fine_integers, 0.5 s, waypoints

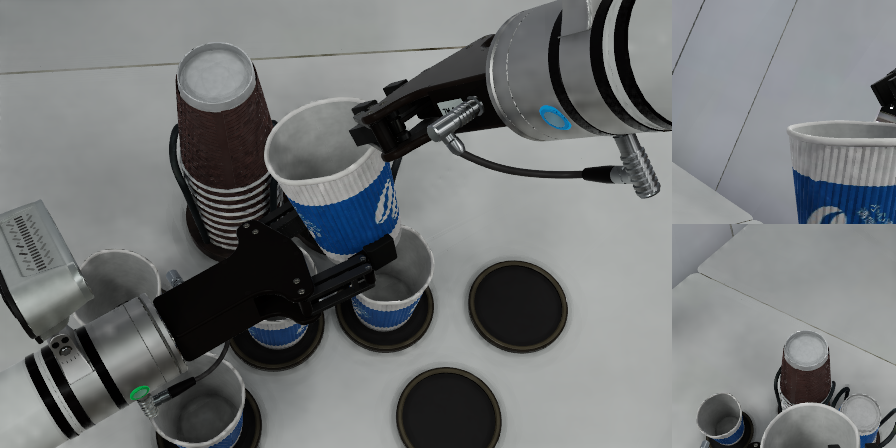R 404 2 366, 48 39 -79, 57 -82 -5, 17. L 387 24 250, 46 -89 0, -82 -43 38, 57. Camera 110 57 782, 47 -4 -88, -8 -100 0
40396,224,36579,-26424,-8056,-8765,1685,38727,2427,25045,16266,-5913,12705,5749

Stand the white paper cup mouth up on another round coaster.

40415,237,36613,-26410,-8063,-8778,1606,38698,2444,25056,15495,-9521,15609,5518
